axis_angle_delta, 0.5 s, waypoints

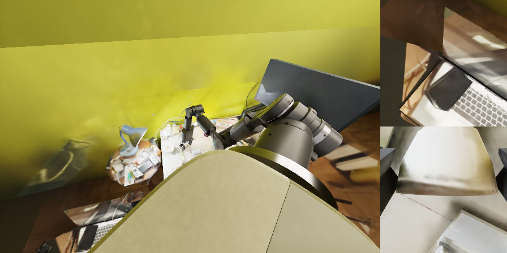R 512 -474 35, 2 6 -100, -7 -100 -6, 58. L 596 409 98, 74 1 -68, 1 -100 0, 78. Base. Head -49 46. Camera 98 -46 876, 46 -52 -72, -75 -67 0

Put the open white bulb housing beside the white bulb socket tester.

right position: 0.0 0.0 0.0; gripper: 7.4
left position: 0.0 0.0 0.0; rotation: 0.12 -0.16 -0.98 0.1
base: 0.0 0.0 0.0
